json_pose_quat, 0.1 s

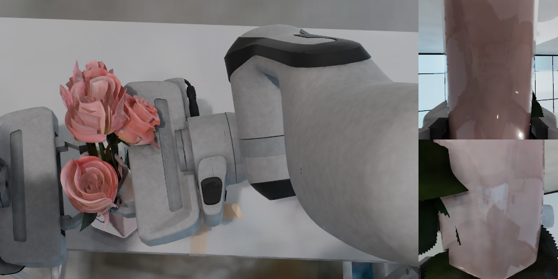R 392 131 214, -20 98 -1, -98 -20 0, 77. L 389 153 177, 18 -98 0, 98 18 1, 66. Camera 168 -8 911, 36 1 -93, 4 -100 0
{"right": {"position": [0.392, 0.131, 0.214], "rotation": [0.446, -0.549, 0.450, 0.546], "gripper": 0.077}, "left": {"position": [0.389, 0.153, 0.177], "rotation": [0.548, 0.455, 0.540, -0.449], "gripper": 0.066}}

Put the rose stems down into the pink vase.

{"right": {"position": [0.394, 0.125, 0.211], "rotation": [0.447, -0.547, 0.447, 0.549], "gripper": 0.078}, "left": {"position": [0.389, 0.153, 0.178], "gripper": 0.060}}
